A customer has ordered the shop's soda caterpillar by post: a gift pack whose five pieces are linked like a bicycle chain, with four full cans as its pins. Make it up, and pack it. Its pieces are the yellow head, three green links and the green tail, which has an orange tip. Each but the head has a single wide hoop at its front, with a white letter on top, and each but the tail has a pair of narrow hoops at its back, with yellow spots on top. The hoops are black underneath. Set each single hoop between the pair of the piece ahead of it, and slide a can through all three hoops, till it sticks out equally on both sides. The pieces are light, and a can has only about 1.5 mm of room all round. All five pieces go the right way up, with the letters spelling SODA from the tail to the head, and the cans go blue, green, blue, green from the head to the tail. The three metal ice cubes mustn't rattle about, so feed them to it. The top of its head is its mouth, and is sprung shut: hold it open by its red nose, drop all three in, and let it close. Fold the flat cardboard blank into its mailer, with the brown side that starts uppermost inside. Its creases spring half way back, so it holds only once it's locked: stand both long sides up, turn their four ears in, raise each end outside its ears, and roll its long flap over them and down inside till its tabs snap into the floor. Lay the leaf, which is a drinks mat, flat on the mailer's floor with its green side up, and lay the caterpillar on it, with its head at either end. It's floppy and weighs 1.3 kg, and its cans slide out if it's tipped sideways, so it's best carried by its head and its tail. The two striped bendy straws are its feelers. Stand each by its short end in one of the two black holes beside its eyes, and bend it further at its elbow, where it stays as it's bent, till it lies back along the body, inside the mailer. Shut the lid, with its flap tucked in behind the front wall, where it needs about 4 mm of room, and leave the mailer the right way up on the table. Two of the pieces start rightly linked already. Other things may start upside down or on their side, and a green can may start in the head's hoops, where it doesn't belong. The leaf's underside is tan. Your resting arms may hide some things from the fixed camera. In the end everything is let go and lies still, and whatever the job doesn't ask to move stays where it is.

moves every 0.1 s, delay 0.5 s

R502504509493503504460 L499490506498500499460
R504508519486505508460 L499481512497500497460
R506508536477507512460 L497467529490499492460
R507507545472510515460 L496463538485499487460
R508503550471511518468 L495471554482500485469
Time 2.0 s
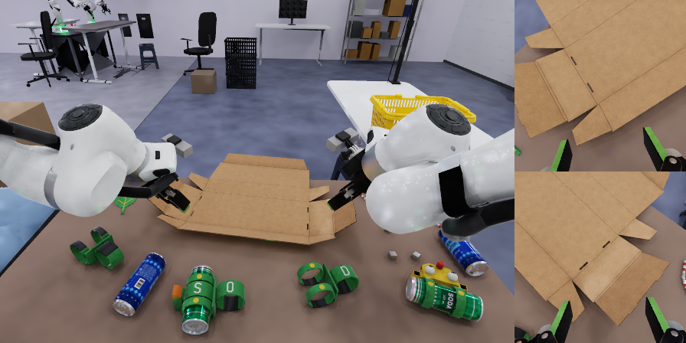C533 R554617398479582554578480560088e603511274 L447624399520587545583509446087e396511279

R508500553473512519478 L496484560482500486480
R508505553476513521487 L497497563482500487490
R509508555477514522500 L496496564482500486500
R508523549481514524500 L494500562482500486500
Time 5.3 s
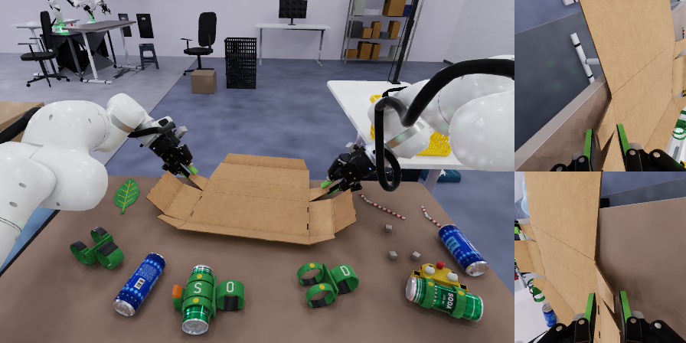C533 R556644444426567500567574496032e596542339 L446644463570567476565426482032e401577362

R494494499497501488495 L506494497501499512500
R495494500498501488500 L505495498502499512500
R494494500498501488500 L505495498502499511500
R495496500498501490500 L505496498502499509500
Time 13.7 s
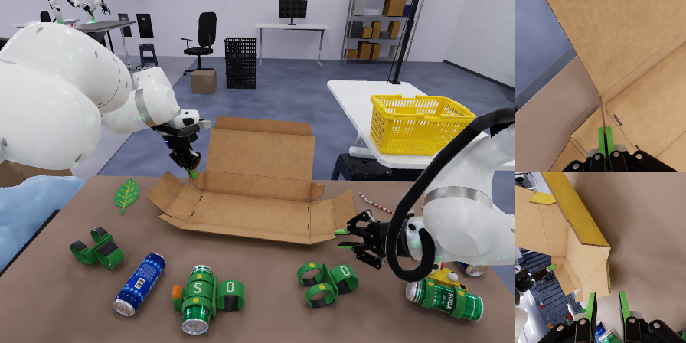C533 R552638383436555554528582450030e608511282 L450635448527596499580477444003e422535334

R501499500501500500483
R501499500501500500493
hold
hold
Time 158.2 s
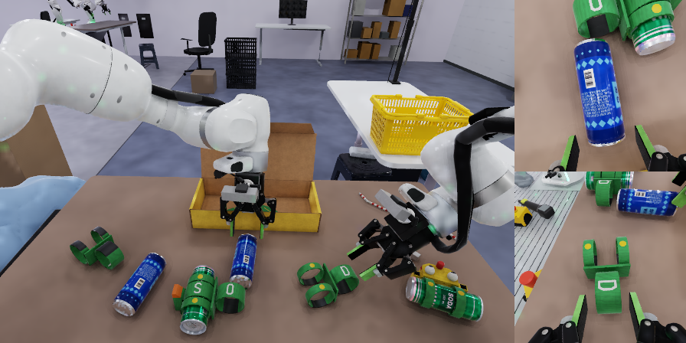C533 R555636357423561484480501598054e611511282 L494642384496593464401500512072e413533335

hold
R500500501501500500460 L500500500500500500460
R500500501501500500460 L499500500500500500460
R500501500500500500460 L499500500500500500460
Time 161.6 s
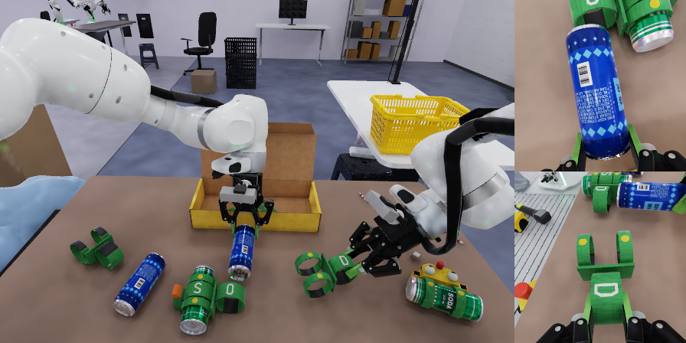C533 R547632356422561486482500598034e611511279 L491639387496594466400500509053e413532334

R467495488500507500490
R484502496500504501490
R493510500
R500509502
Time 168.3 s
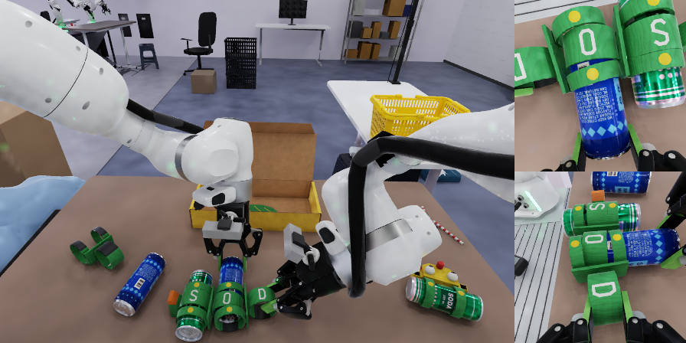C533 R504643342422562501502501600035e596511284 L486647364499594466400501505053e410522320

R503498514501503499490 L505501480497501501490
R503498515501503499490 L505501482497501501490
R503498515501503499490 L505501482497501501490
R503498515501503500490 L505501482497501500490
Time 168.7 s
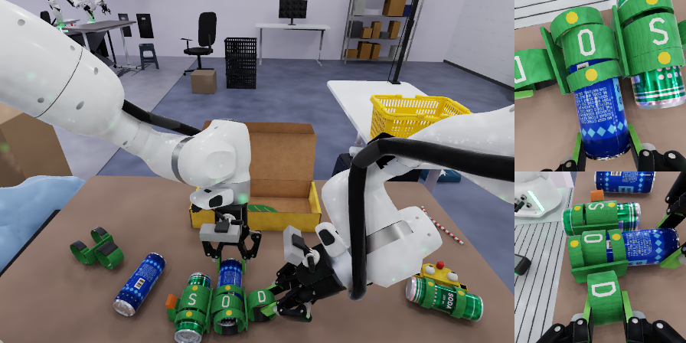C533 R504643340422562500501501600035e596511284 L485646362500594466400501505053e409521318

R503498515501503500490 L505501482497501500490
R503498515501504500490 L505501482497501500490
R502498515501504500490 L506501482496501501490
R502498515501504500490 L506501482496501501490
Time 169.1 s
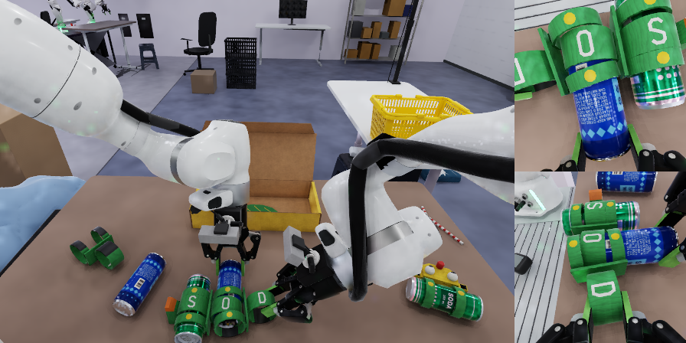C533 R504643340422562500501501600035e596511283 L485646362499594466400501505053e409520317

R502498515501503500490 L506501483496501501490
R502498515502503500490 L506501483497502500490
R502498515502503500490 L506500483497502500490
R501498509 L504501487497501500490
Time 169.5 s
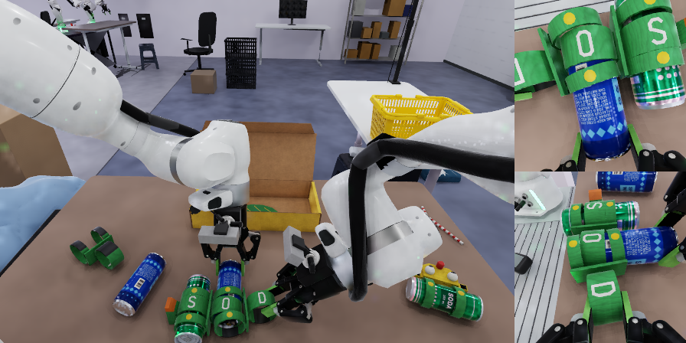C533 R504643340422562500501501600035e596511283 L485646361500594466400501505053e409520317

R500498504501502499490 L503501492497500500490
R500498504 L503501492497500500490
R499498501 L502500496
R498498498501500500490 L501500499498499500490
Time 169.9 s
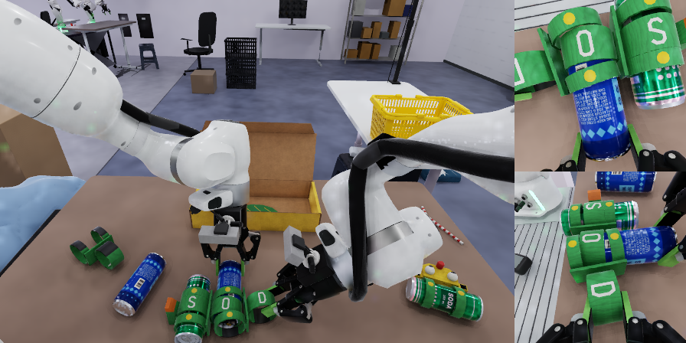C533 R504643340422562500501501600035e596511283 L485646361499594466400501505053e409520317

R498498495 L500500502
R497499492
R497500490 L502500502
R497500488500498501490 L502500501
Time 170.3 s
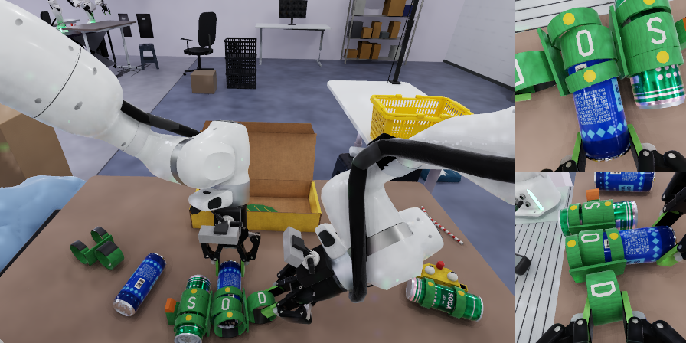C533 R504643340422563501502501600035e596511283 L485647361499594465400501505053e409521318

R497499489 L502500501
R498499492 L502500501
R498499494 L502500501
R498499495 L503500502
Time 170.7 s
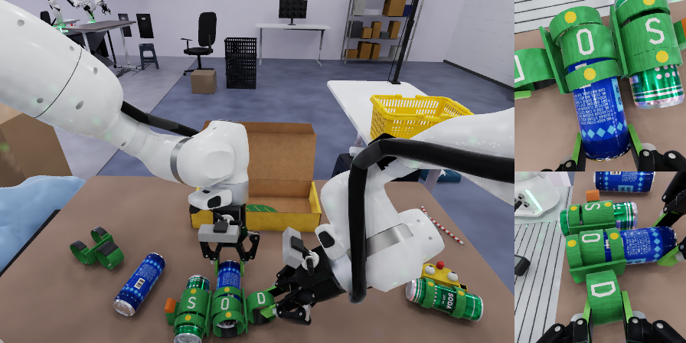C533 R504643339422563503503500600035e596511282 L485647361500593463400501504053e409521319

R498499495 L503500502
R498499495 L503500502
R498499495 L502500501
R498499495 L502500501
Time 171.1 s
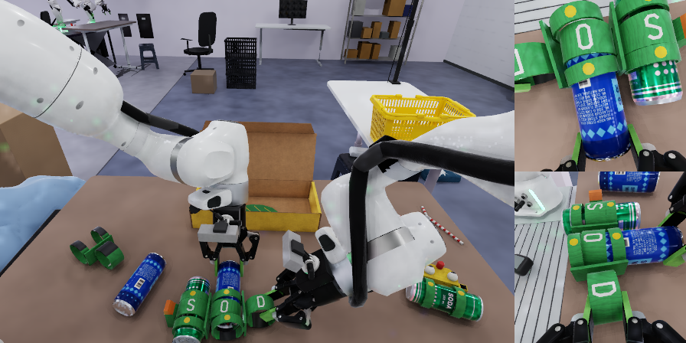C533 R504643338422563502503500600034e596511282 L484647361499593463400501504053e409521319

R498499496 L502500501
R498499497 L502500501
R498499498 L502500501
R498499498 L502500501
R498499498 L502500501
R498499501 L502500504
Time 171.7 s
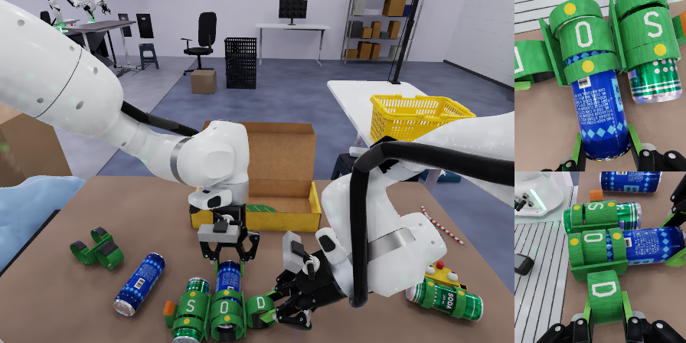C533 R504643337422563502502500600034e597511282 L485647361499593463400501504053e409521319

R498499504 L501500506500498500490
R498499508500501500490 L499500509500497500490
R498500511 L498500509500497500490
R498500509 L498500506
R499500509 L499500505500498500490
R500499509500501500490 L499500505
R500499511 L498500507500498500490
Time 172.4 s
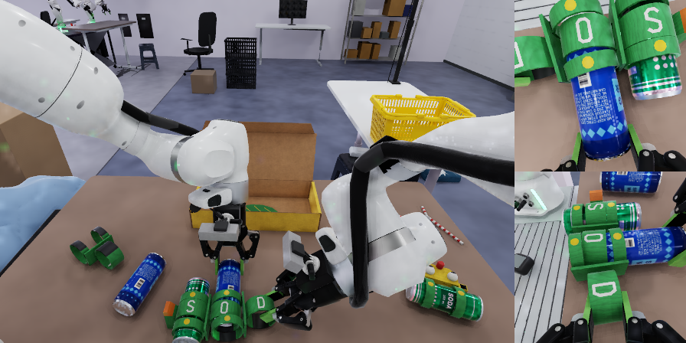C533 R504642337422563502502500600034e597511282 L485647363500593463400501503053e409521319

R499499511499502500490 L498500506500498500490
R499500511 L497500505
R500500508 L498500502
R501500506
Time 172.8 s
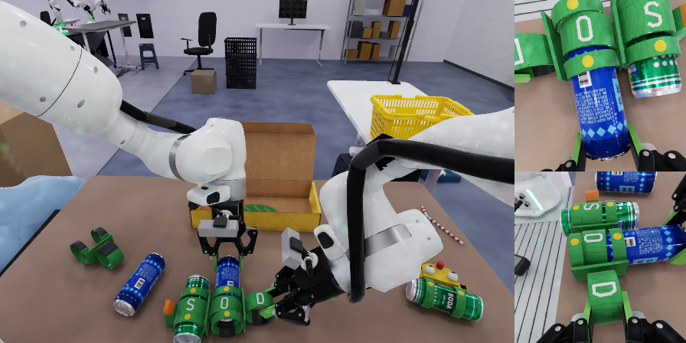C533 R504643340422563502503500600034e596511283 L484647366501593464400501500053e408522320

R502500504
R502500504
R502500504
R502500504
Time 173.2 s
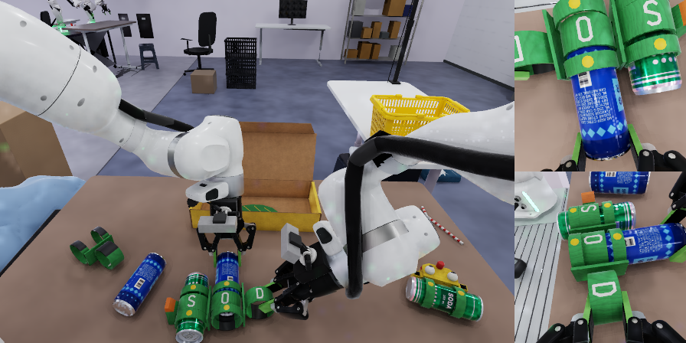C533 R503642343422563503504500600034e595511284 L483646368502593464400501498053e408522321

R502500504
R501500503
R501501502
R501501502
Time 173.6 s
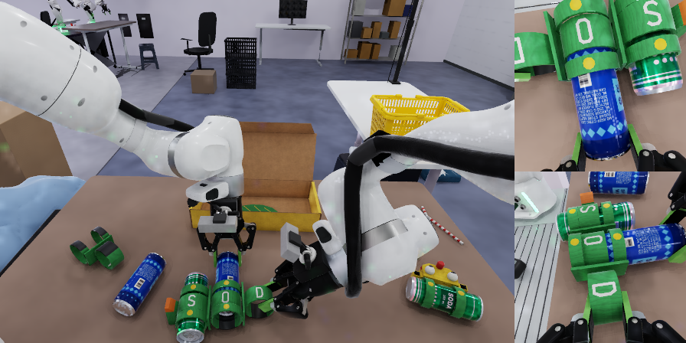C533 R503642343422563503504500600034e595511284 L483646368502593464400501498053e408522321

hold
hold
hold
L499500497500498500490
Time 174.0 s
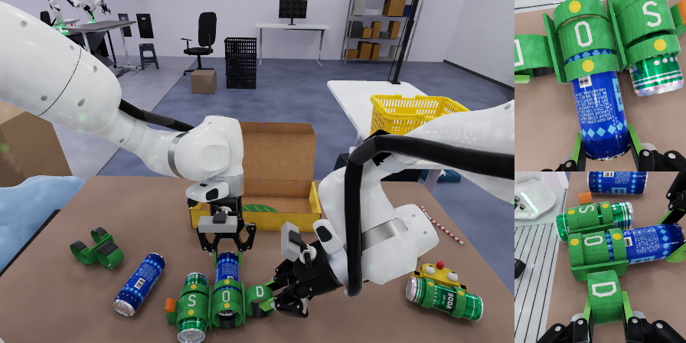C533 R503642343422563503504501600034e595511284 L483646368502593464400501498053e408522321

L500500495
L501500492
L501499492
L501500494
L501500492
L502500490
L501500490
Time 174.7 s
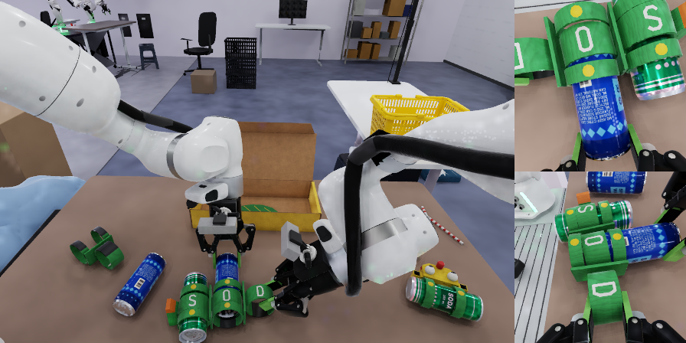C533 R504642344422563503504500600034e595511284 L483647366502593464400501496053e408522320

L500500500500500500490
R501499502 L500500500
R501499502
hold
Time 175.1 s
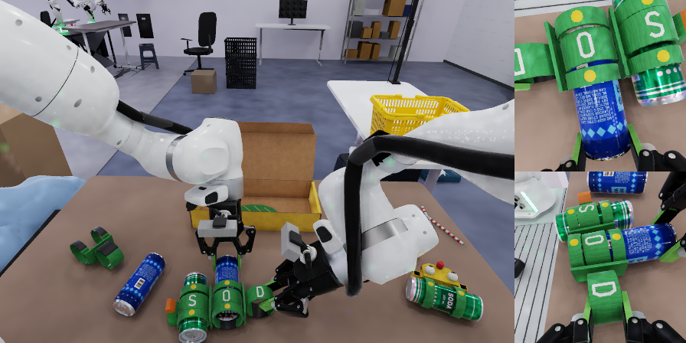C533 R503643343422563503504500600034e595511284 L483647365502593464400501496053e408521319

hold
R500500500502501500490 L500500499
R500500500504502500490 L500501500498500500490
R500501499505503500490 L500501502497500500490
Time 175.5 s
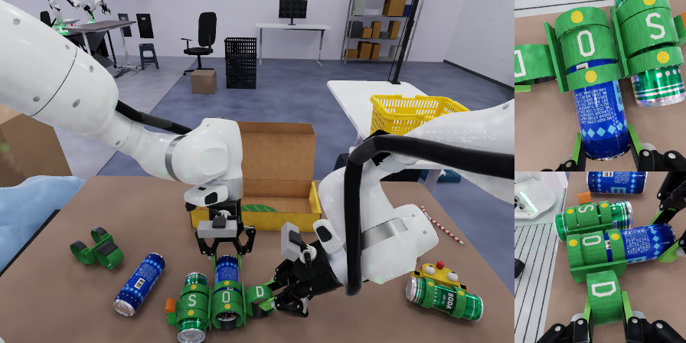C533 R503642343422563503504500600034e595511284 L483646365502594465400501496053e408521318

R501501499505503500490 L501501502496500500490
R501501499505502500490 L501500502
R501501498505502500490
R500501497
R500501497
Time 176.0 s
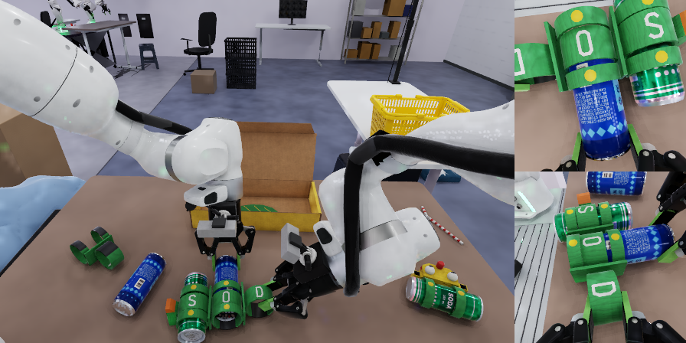C533 R503643343422562507506496600034e594511284 L483647365502593463400501496053e408521319

R500500497
R500500497
R500500497
R500500497
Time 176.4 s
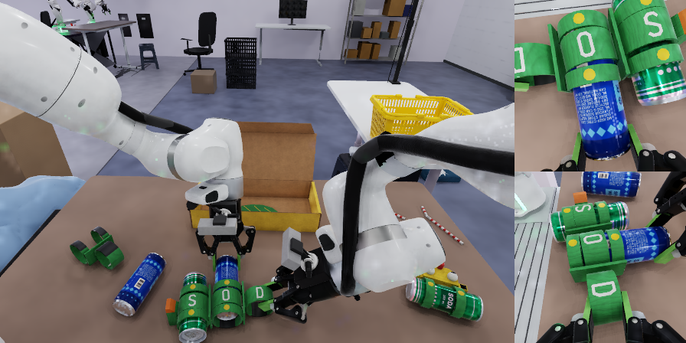C533 R503643344422561513509491599034e594511283 L483647365502592461400501496053e407522321

R500501497
R500501497
R500501497
R500501497
R500501497
R500501497
R500500498
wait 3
L501499498
L501498497
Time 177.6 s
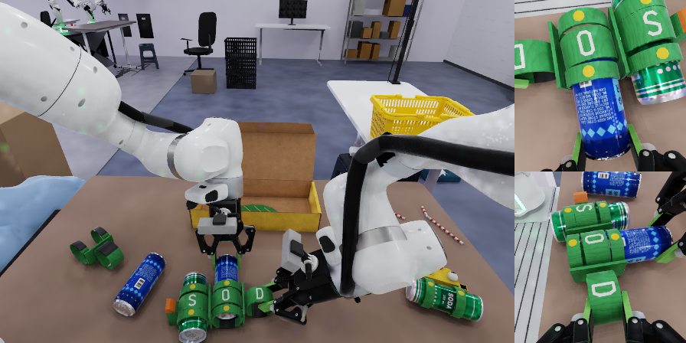C533 R503643343422561513509490599034e594511283 L483647366502592461400501496053e407522321

L501498495
L501499493
L501500491
L501500490
R501500503 L501500489
R501500504 L500500500
R501500505 L500500500500500500490
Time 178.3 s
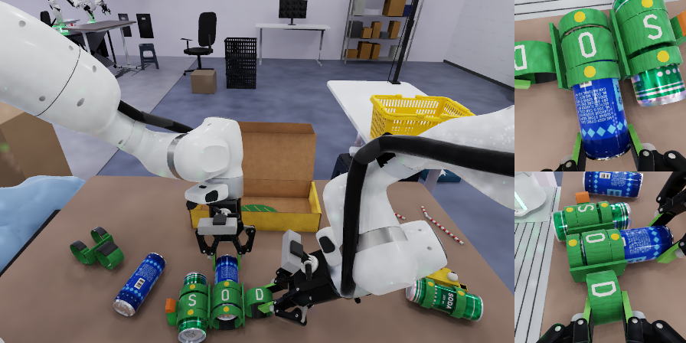C533 R503643342422561512508490599034e595511283 L483646365502592462400501496053e408522320

R501500505
R500500503
R500500503 L500500498
R500500503 L500500498
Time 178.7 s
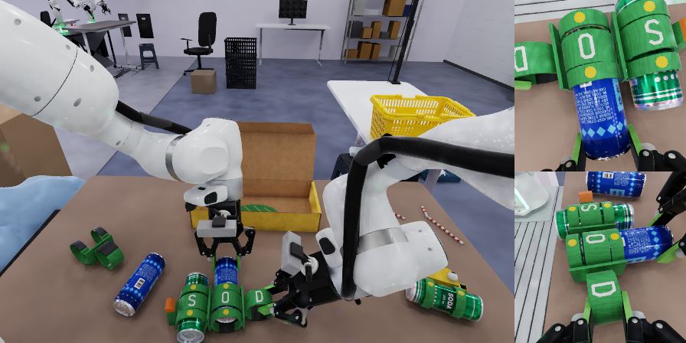C533 R503643342422561512508490599034e595511283 L483646364502593462400501496053e408521319

R500500503 L500500498
R500500503 L500502498
R500500503 L500503499
R500500503 L500504500
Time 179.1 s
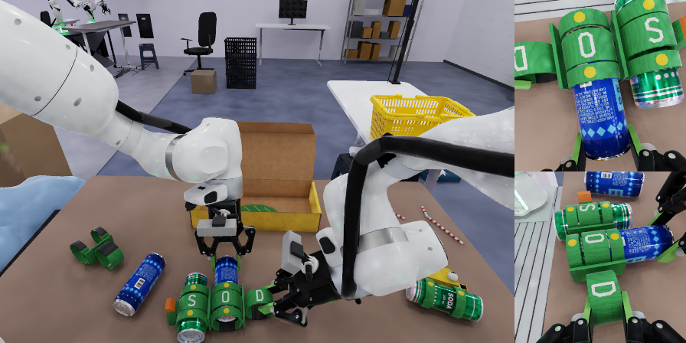C533 R503643342422561512508491599034e595511283 L483646364502593462400501496053e408521319

R500500503 L500504500
R500500503 L501504500
L500502502
L500501499
L500501496
L500501495
L501501495
L501501495
L501501496
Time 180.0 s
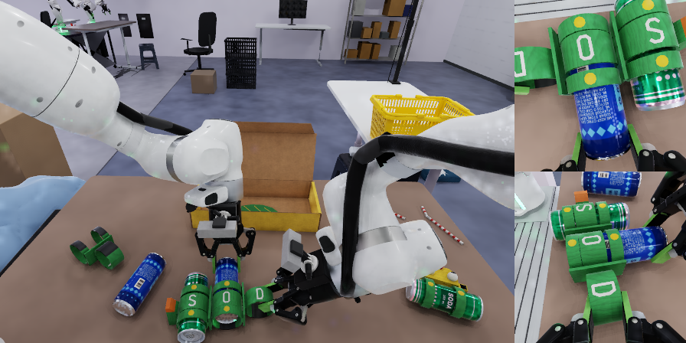C533 R503643343422561513509490599034e594511283 L483647364502592462400501496053e408521319

L500500496
L500500495
L501501496
L501501496
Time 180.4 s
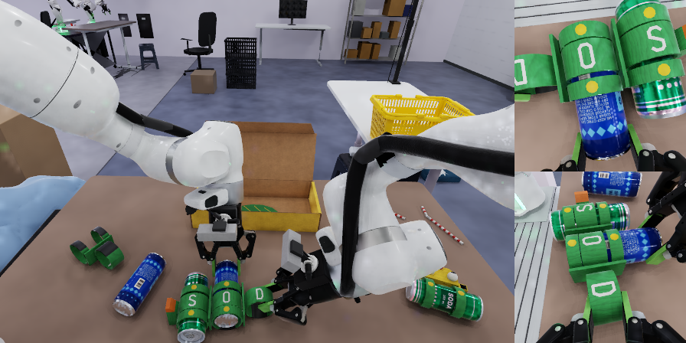C533 R503643343422561513509490599034e594511283 L483647361502592462400500496053e408520318

L501501496
L501500495
L501500495
L501500495
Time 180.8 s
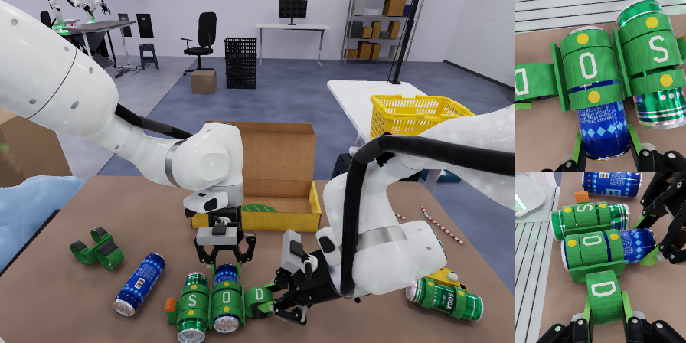C533 R503643343422561513509490599034e594511283 L483647359502592462400500496053e408520316

L501501497
L501500496
L500500496
L500500496
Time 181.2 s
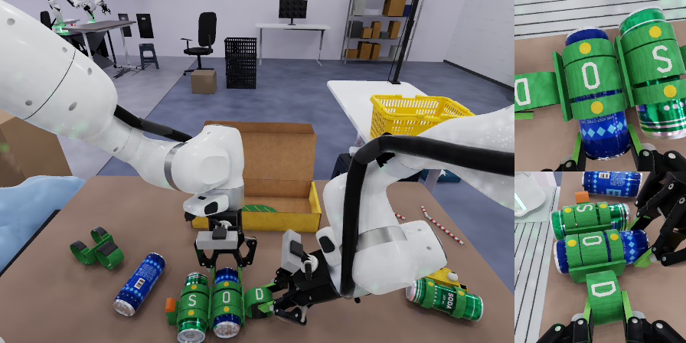C533 R503643343422561513509490599034e594511283 L483647356502592462400500496053e409519315

L501500496
L501501495
L501501496
hold
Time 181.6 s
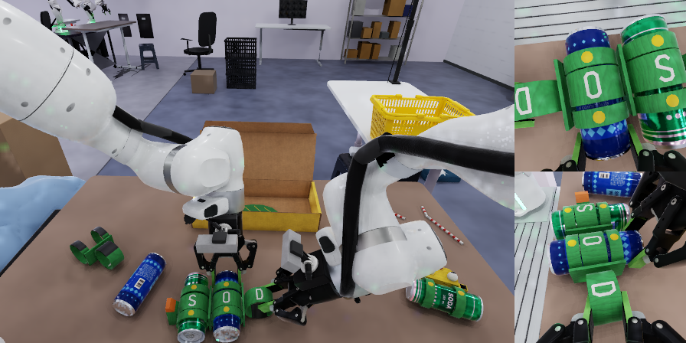C533 R503643343422561513509490599034e594511283 L484647354502592462400500496053e409518313

hold
hold
hold
R501500503 L500500503
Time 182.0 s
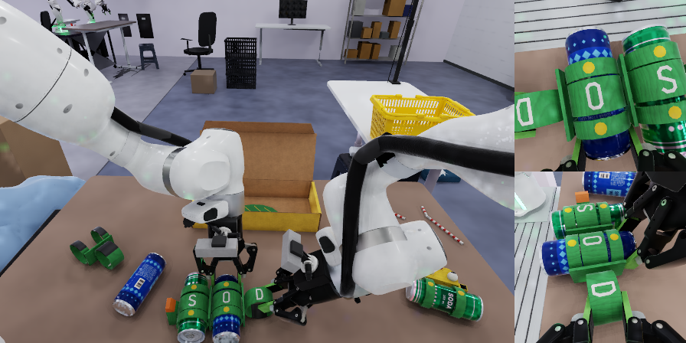C533 R503643343422561513509490599034e594511283 L484647352502593462400500496053e409518311

R501500504 L500500505
R500500507 L500500508
R500500508 L500501509
R499500508 L499501508
R499500507 L499500507
R499500508 L499500507
R500500507 L500500506
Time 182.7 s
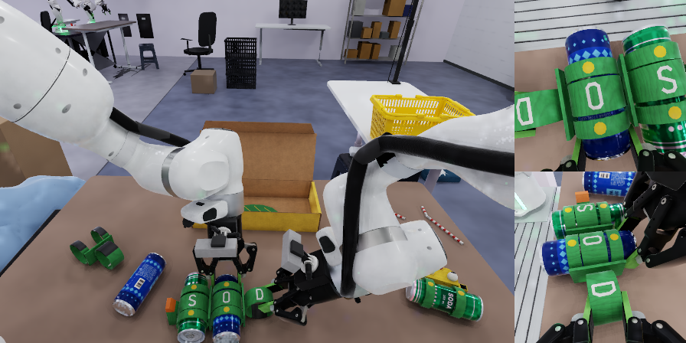C533 R503643343422561513509490599034e594511283 L484647352502593462400501496053e409518311

R500500505 L500501503
R500500503
R500500503
R500500503
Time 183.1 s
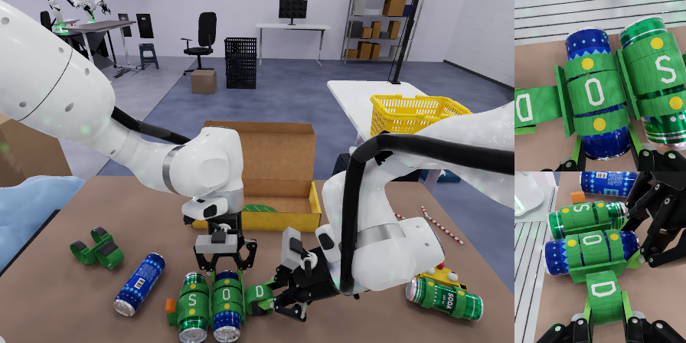C533 R503643345422561513508490599034e594511284 L484647355503593462400501496053e409518313

R500500503
R500500503
R500500503
R500500503
R500500503
R500500503 L500500501500500500514
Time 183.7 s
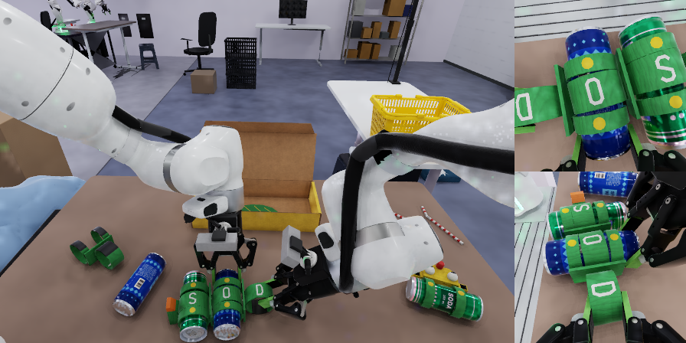C533 R503643345422561513509490599034e594511284 L484647355502593462400501496053e409519314

R500500502 L500500501500500500507
R500500502 L500500501500500500507
R500500502
R500500502
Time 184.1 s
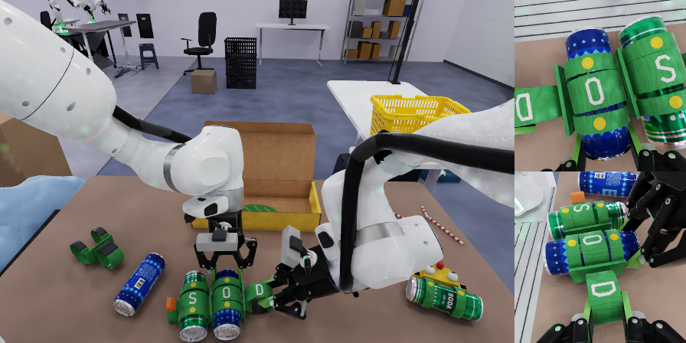C533 R503643346422561513508490599034e594511284 L484647356502593462400501496053e409519314

R500500502
R500500502 L499499511
R500500502 L498499523
R500500502 L490499524500499500463
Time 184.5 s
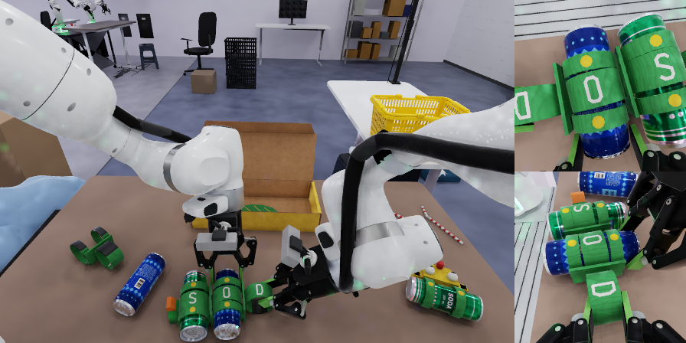C533 R503643346422561513508490599034e594512284 L483647356502593462400501496060e409519315

R500500502 L483500516499498500463
R500500502 L475498503500497500467
R500500502 L472496497500496500478
R500500502 L472496494500496500488
R500500502 L478497495501497500500
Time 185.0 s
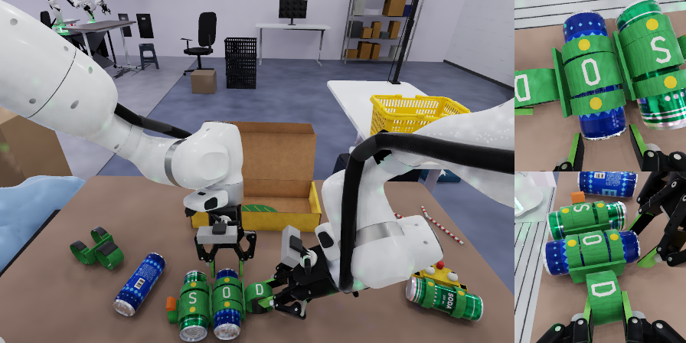C533 R503643346422561513508490599034e594512284 L483647362503593462400501495058e408520316

R500500502 L484498496500498499500
R500500502 L492499497
R500500502 L493499496500499499500
R500500502 L494499495
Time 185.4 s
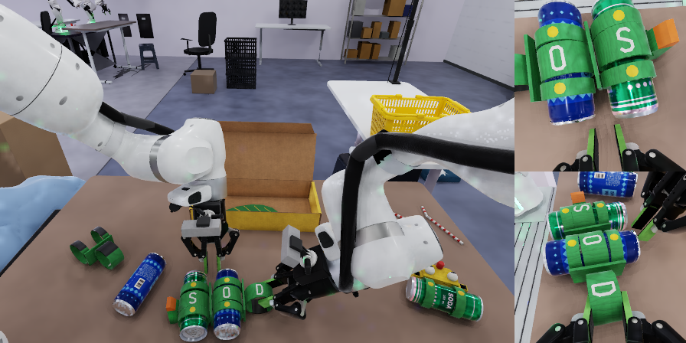C533 R503643346422561513508490599034e594512284 L471646364504593462401500490024e406518313

R500500502 L491499494501498500500
R500500502 L495499496
R500500502 L499500495
R500500502 L501500493
